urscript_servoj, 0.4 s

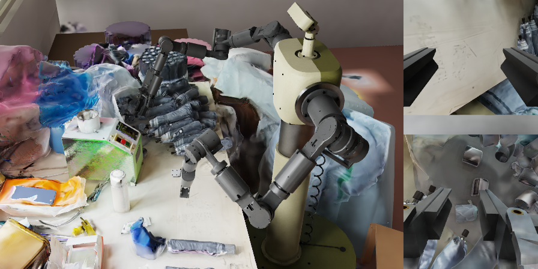R joints -42 48 66 -68 58 81 -32, 634 -459 128, 42 19 -89, 55 -83 8, 30. L joints -128 -79 122 -103 -58 98 -44, 461 168 190, 4 -58 -81, -16 -81 57, 66. Camera 533 1500 1315, -8 -82 -56, -99 10 0
servoj([-0.7309, 0.8351, 1.1496, -1.1868, 1.0103, 1.4054, -0.5578]) # right
rq_move(157) # right
servoj([-2.2260, -1.3812, 2.1349, -1.7930, -1.0040, 1.7068, -0.7708]) # left
rq_move(37) # left

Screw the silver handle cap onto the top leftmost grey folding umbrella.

servoj([-0.6655, 0.9146, 1.1415, -0.9642, 0.9087, 1.3645, -0.5808]) # right
rq_move(76) # right
servoj([-2.2260, -1.3725, 2.1252, -1.7829, -1.0136, 1.7050, -0.7494]) # left
rq_move(40) # left
